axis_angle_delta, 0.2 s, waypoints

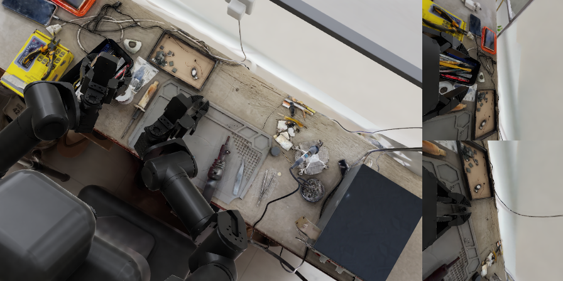R 464 -29 28, 76 -19 -63, -24 -97 0, 15. L 424 227 112, 67 28 -69, 13 -96 -26, 79. Camera 219 -201 1363, 12 7 -99, 50 -87 0

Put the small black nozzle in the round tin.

right position: -0.7 -0.6 3.3; rotation: -0.25 -0.21 -0.95 1.4; gripper: 1.0
left position: 1.9 -2.9 0.2; rotation: 0.00 0.27 -0.96 4.1; gripper: 8.4
